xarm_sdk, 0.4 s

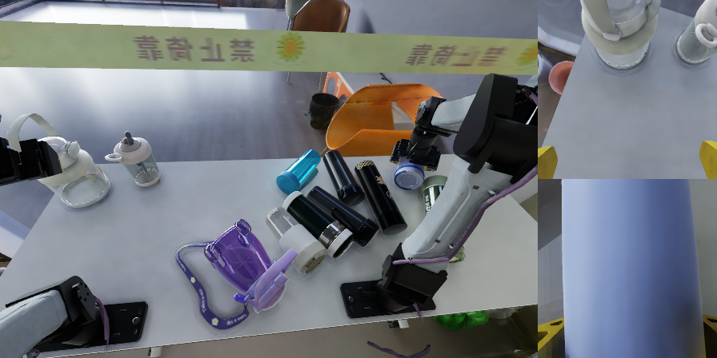R 376 -558 37, 19 -40 -90, -59 -78 22, 73. L 187 383 240, 48 20 -85, 36 -93 -2, 93. Camera -95 -5 542, 64 -10 -76, -10 -99 5
right.set_servo_cartesian([375.8, -558.2, 36.6, 166.3, -22.7, -31.8])
right.set_gripper_position(659)
left.set_servo_cartesian([187.1, 382.9, 240.3, -178.7, -31.3, 20.2])
left.set_gripper_position(840)

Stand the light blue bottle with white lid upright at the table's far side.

right.set_servo_cartesian([375.7, -561.2, 94.9, 175.6, -22.8, -43.4])
right.set_gripper_position(287)
left.set_servo_cartesian([184.8, 378.0, 235.5, -180.3, -29.5, 20.5])
left.set_gripper_position(843)
